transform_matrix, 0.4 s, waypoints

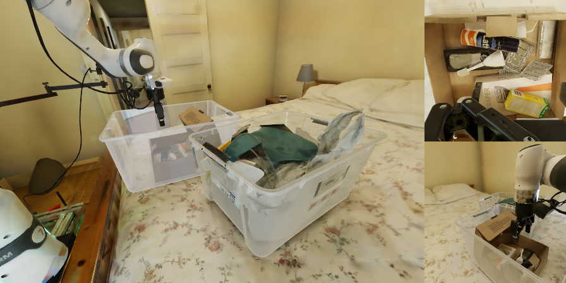R 382 429 158, 0 0 -100, -4 100 0, 89. Camera 394 -385 431, 24 86 -45, 95 -31 -8
matrix: -0.999 -0.037 -0.005 0.382 -0.037 0.999 -0.003 0.429 0.005 -0.003 -1.000 0.158; gripper: 0.089

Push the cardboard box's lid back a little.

matrix: -0.997 -0.074 0.000 0.430 -0.074 0.997 -0.003 0.427 0.001 -0.003 -1.000 0.143
